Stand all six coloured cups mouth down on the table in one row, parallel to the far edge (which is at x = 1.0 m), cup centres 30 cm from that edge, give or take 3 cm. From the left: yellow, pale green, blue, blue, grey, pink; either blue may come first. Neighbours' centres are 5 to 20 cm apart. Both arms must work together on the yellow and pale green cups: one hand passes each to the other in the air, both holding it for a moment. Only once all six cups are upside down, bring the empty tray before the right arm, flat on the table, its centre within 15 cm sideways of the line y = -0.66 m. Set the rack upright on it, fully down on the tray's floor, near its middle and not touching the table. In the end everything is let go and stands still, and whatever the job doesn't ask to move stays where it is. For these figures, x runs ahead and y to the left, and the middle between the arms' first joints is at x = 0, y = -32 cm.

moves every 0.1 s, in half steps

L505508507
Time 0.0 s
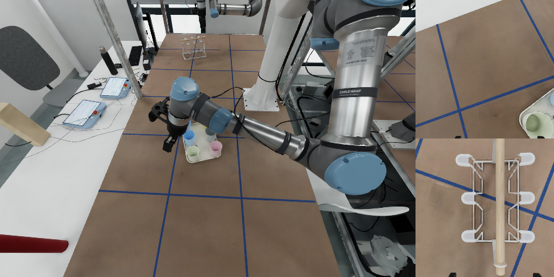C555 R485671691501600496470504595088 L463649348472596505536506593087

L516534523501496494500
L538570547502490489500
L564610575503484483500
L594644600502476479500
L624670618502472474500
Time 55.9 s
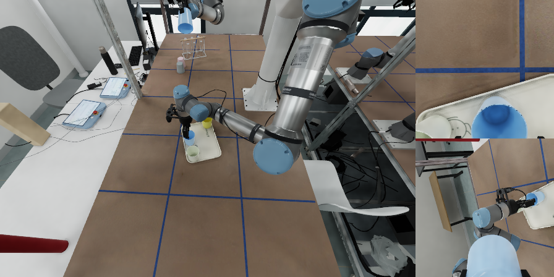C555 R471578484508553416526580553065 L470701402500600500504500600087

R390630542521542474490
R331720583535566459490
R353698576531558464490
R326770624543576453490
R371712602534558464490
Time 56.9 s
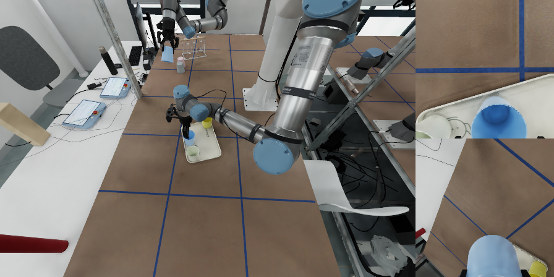C555 R434636513487579440579545542065 L470701402500600500504500600087

R430782729554568462490
R451726688543554470490
R468674647533540477490
R481720711545552471490
R492670667536540478490
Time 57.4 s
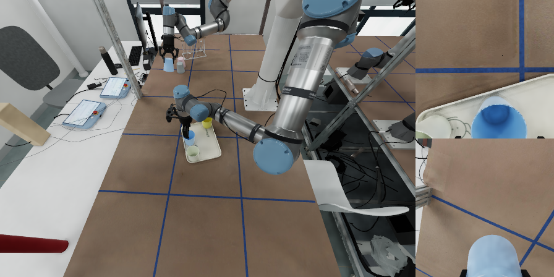C555 R426669540487592462593524526065 L470701402500600500504500600087

R507728744552554469490
R511678695542542476490
R529698738550548470490
R528648680538536478490
R539646692540536477490
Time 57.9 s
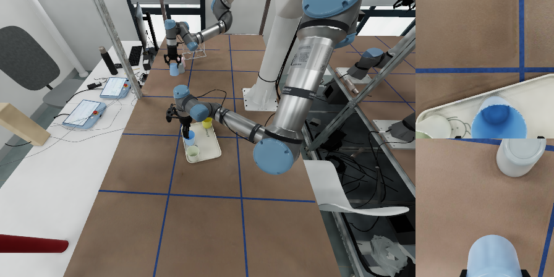C555 R427696572494599487600507506065 L470701402500600500504500600087

R540618662533530482490
R532586619525522487490
R523556579516514491490
R515532543509506496490
R509518520505502497490
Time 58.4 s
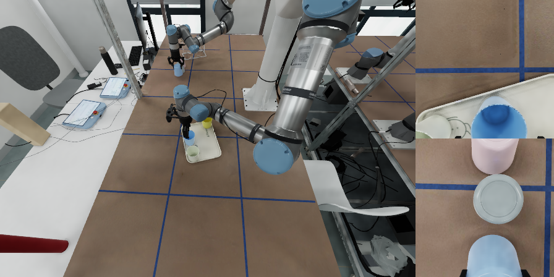C555 R431708588499600499600501496065 L470701402500600500504500600087

R507512510
R505508504
R504506502
R503504500
hold
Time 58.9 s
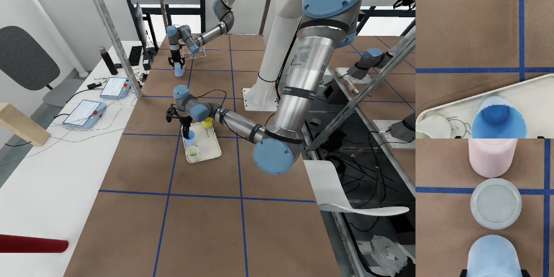C555 R432709590500600500600500496065 L470701402500600500504500600087

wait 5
R499504498 L501512502
R499510498 L501524502
R499516498 L502534503
R500518497 L502538503
R500518497 L500542503
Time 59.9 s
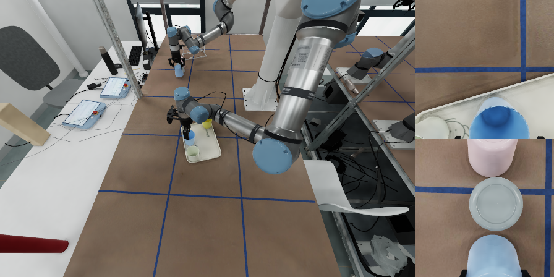C555 R432711590500600500600500496065 L470705402500600500504500600087

R500516497 L500544503
R499514498 L500546503
R499514498 L500548503
R499510498 L500538503
R499510498 L498538501
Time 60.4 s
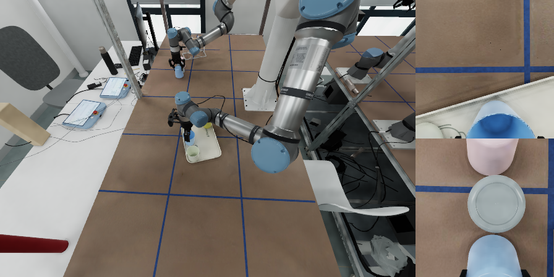C555 R432713590500600500600500496065 L470711402500600500504500600087

R498512497 L498538501
R498510497 L500534500
R498510497 L500530500
R500506497500500500523 L500520500500500500460
R500504497500500500523 L498510501500500500460
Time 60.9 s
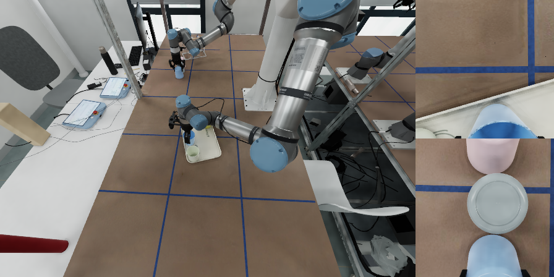C555 R432715590500600500600500496065 L470716402500600500504500600087

R500502497500500500523 L498504501500500500460
R499500498500500500523 L500500503
R499500498500500500519 L500496503500500500460
L500496503500500500460
R500478497 L500474503500500500460
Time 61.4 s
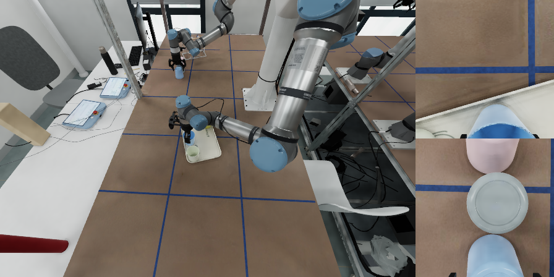C555 R432715590500600500600500496087 L470717402500600500504500600076

R500456497 L500454503
R507426483497498502500 L501428509505504507490
R513402469493496505500 L501408516509508513490
R525388448486490508500 L505394528519514523490
R535378427479484512500 L507386541526520533490
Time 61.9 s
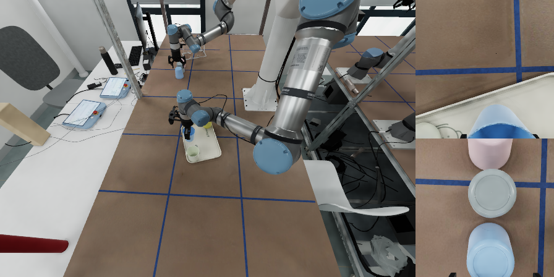C555 R433705585499600498600501498087 L470706405495600504507497600076

R545374410473478514500 L508380553533524540490
R550374400470474516500 L509380562538526544490
R552374393468472517500 L511378568542526546490
R553374390468472517500 L512378570543524548490
R554374389468472517500 L513378571546524548490
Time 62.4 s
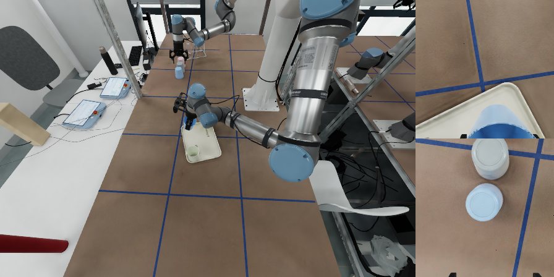C555 R440686570492598482599510510087 L471689414475594525522481596076

R558374387468470517500 L514378573548524547490
R559376386470470516500 L517378573549524546490
R559376386470470516500 L517378573550524543490
R559376386469470515500 L517378573551522542490
R558376384469468515500 L518378575553522541490
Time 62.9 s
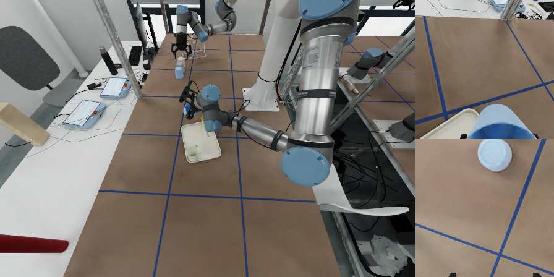C555 R448668553488593465595521523087 L473671425459576551540465585076

R558376384469468515500 L518378575553522538490
R559374381470468516500 L519380572555522537490
R560374383470468516500 L518380571557522536490
R560374383470468516500 L518380571558522535490
R560374383470468516500 L519380572559522532490
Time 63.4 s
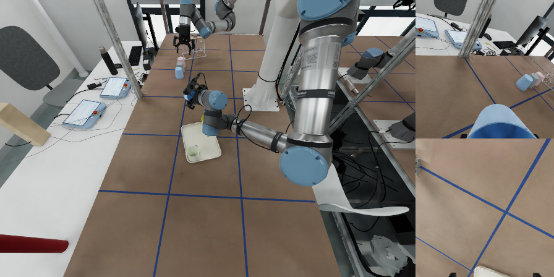C555 R456651537488586450589532532087 L475655435454552572556454569076

R558374384470466516500 L519380572559522532490
R558374384473466517500 L520380571559522529490
R558374384473466517500 L520380571559522529490
R560374383473466517500 L519378570560524527490
R561374384473466517500 L519378570562524525490
